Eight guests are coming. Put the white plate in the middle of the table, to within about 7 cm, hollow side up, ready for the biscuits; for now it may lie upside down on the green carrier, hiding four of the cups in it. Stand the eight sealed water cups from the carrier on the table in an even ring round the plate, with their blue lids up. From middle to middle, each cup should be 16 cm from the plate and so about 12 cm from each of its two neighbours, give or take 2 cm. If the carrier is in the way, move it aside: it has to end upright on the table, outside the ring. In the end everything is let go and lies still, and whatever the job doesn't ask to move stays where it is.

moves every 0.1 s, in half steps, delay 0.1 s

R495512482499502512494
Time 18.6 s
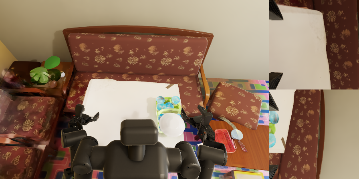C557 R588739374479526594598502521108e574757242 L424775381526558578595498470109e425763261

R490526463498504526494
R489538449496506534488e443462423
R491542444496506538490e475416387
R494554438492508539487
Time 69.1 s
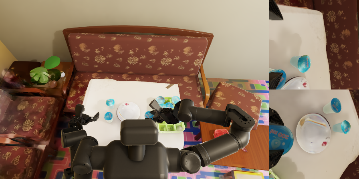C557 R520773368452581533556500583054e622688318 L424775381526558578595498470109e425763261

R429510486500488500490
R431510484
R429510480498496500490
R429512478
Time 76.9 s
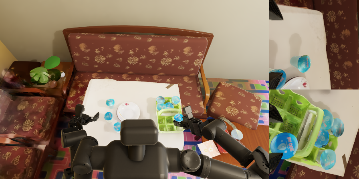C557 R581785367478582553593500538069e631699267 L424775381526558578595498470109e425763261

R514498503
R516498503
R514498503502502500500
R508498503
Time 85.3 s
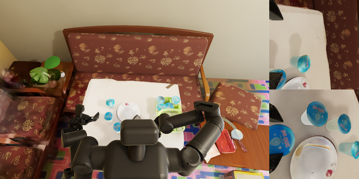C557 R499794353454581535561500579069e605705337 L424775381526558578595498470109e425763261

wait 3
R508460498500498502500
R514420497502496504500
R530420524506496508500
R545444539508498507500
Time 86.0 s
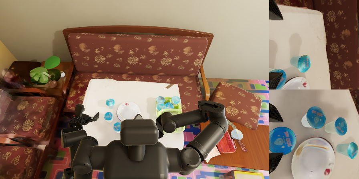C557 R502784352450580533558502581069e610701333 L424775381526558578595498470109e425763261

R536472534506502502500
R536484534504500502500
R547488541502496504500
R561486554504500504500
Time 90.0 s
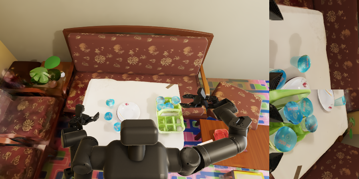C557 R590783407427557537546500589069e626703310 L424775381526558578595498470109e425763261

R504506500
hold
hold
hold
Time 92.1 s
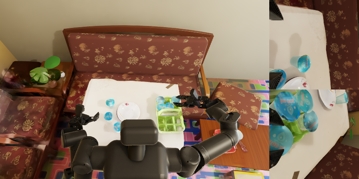C557 R581792412427557537545501589054e622707317 L424775381526558578595498470109e425763261

R500440502
R498420506
R499418508
R497424508
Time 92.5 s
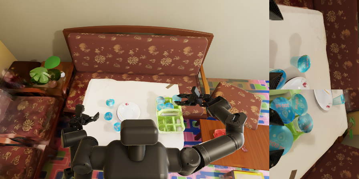C557 R581782411427558536546502589054e624702313 L424775381526558578595498470109e425763261

R496452506
R496476506
R498490504
R498492504
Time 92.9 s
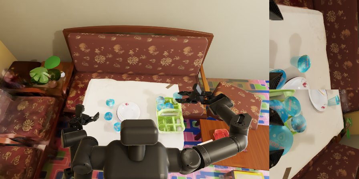C557 R581777412427557537546501589054e626699311 L424775381526558578595498470109e425763261

R498492502
R498492502
R498492504
R498494502
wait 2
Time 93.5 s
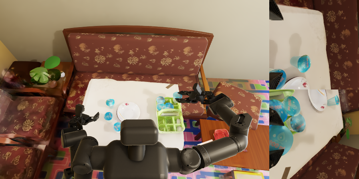C557 R581776412427557537545501589054e626699310 L424775381526558578595498470109e425763261

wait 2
R478472503500502500490
R454442507
R435446512502502500490
R429472514504504500490
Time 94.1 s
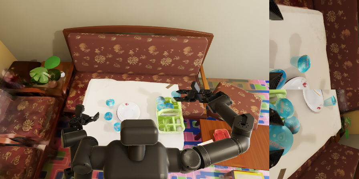C557 R573768414428557539547500588054e627697310 L424775381526558578595498470109e425763261

R426498507
R426504507498502500490
R426506509
R424506509
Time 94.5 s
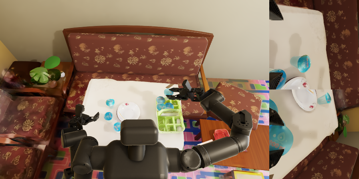C557 R559769416429558540550500587054e625695313 L424775381526558578595498470109e425763261

R424508507500502502490
R426510505
R426514503
R426512505498502500490
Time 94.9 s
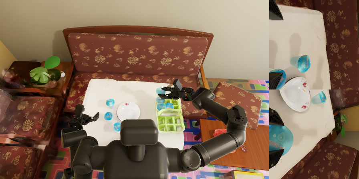C557 R544769418429557542551500586054e622695319 L424775381526558578595498470109e425763261

R426510505
R426512505498502500490
R426512507
R426512503500500498490
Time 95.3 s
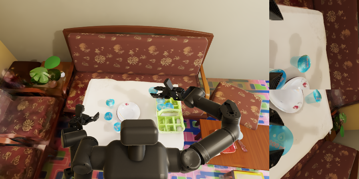C557 R530771420430557543553500585054e617696326 L424775381526558578595498470109e425763261

R426512505500502498490
R426510505
R426512503498502500490
R428512506
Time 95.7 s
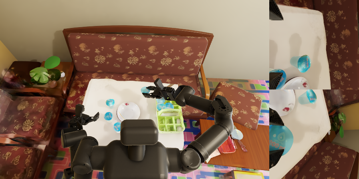C557 R515772422431557545554499584054e610697334 L424775381526558578595498470109e425763261

R430512506
R430512506498502500490
R432512506
R430512506500502500490
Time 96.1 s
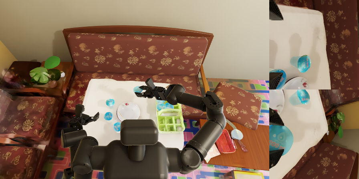C557 R501773423432557545555500583054e602699341 L424775381526558578595498470109e425763261

R432512508
R432514504498502500490
R434514506
R432514506500502500490
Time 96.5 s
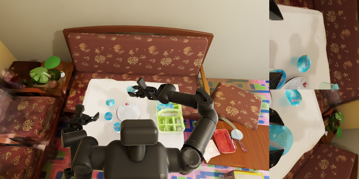C557 R487775425432557547557500582054e592701346 L424775381526558578595498470109e425763261

R436520508500504500490
R438528504
R448538503498504500490
R458544503
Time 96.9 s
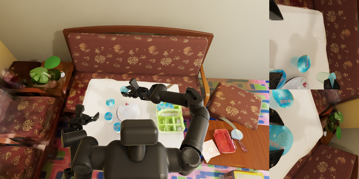C557 R475779427433557548559500581054e582705350 L424775381526558578595498470109e425763261

R476534501
R490534501
R496538500500502498490
R496542496
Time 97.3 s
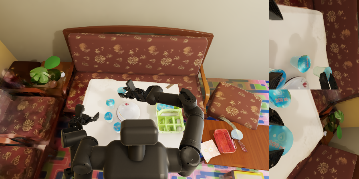C557 R472785428434557549560500580054e577709351 L424775381526558578595498470109e425763261

R498534496
R500526498
R500524498
R500522496
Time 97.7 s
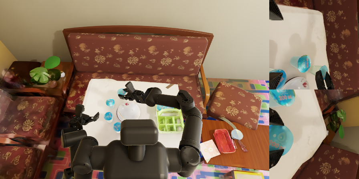C557 R471789428434557549560500580054e575712351 L424775381526558578595498470109e425763261

R502522496500502500490e500520494
R502520496e500522494
R502522496
R502516500
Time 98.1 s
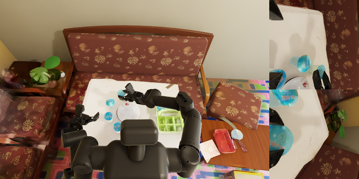C557 R471793427434557550560500580054e575715350 L424775381526558578595498470109e425763261

R500508500500500500517
R498504498500500500517
R500504498500500500513
R502508496498500498505
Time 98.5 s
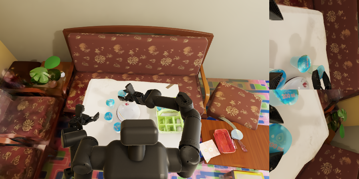C557 R471792428434556550561500580068e574715350 L424775381526558578595498470109e425763261

R502508496
R502506498
hold
hold
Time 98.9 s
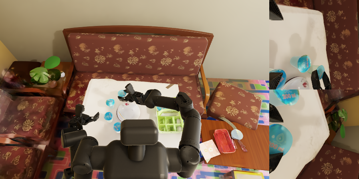C557 R471793427435557550561500580069e576713350 L424775381526558578595498470109e425763261

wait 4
R510462493498506498500
R521422487494514494500
R537418490496514494500
R554444491496512496500
R542482491496508496500
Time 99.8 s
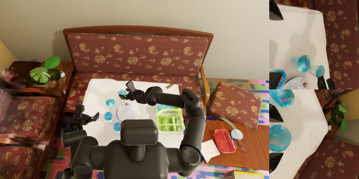C557 R479783424442563552568502573069e582707350 L424775381526558578595498470109e425763261

R542492493498506498500
R555496487496508496500
R575500487496512494500
R571498488496512496500
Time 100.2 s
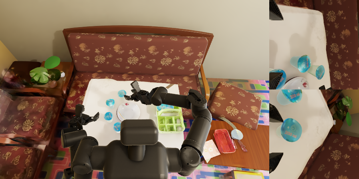C557 R490782422447566554573502569069e590705347 L424775381526558578595498470109e425763261

R571502486494512496500
R571500486496510494500
R571500486496510494500
R573500485494512494500
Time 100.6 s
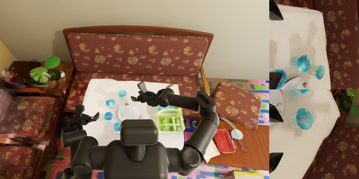C557 R504783418454570555578503562069e599703342 L424775381526558578595498470109e425763261

R573500485494512494500
R571498486496512496500
R571500486496512496500
R573502483496510494500
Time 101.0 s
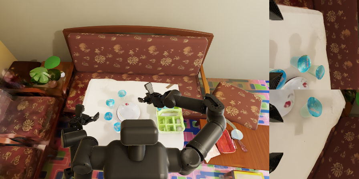C557 R519784415461574555583503555069e607700336 L424775381526558578595498470109e425763261

R573500485496510494500
R573500485494512494500
R571500486496512494500
R571500486496512496500
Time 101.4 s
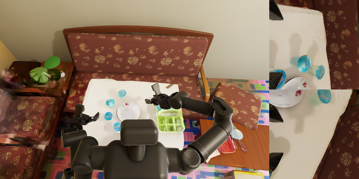C557 R533784412468577555587502549069e613699330 L424775381526558578595498470109e425763261

R544500491498506498500
R538500494498506496500
R540500492496506496500
R544498493498506496500
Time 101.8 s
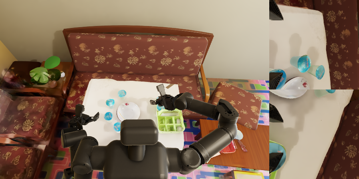C557 R543785409473580554590501544069e617698326 L424775381526558578595498470109e425763261

R526496496
R520498495500504500500
R522500497498504498500
R524500497
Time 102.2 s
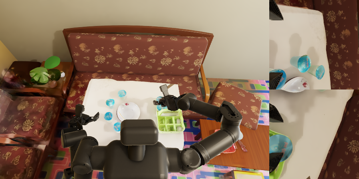C557 R548786408475581553591501542069e619697323 L424775381526558578595498470109e425763261

R520498499500504498500
R518498499
R514498497
R514498497500502500500
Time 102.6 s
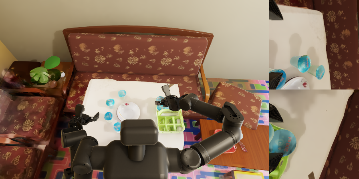C557 R551786408477581553592500540069e620697321 L424775381526558578595498470109e425763261

R514498497
R510498499
R504498500
hold
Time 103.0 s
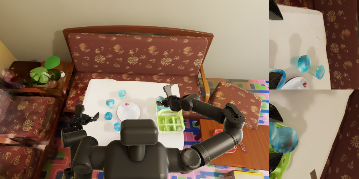C557 R553786407477581553592501539069e621697321 L424775381526558578595498470109e425763261

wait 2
R497516512
R493534522
R491540519
R493538514
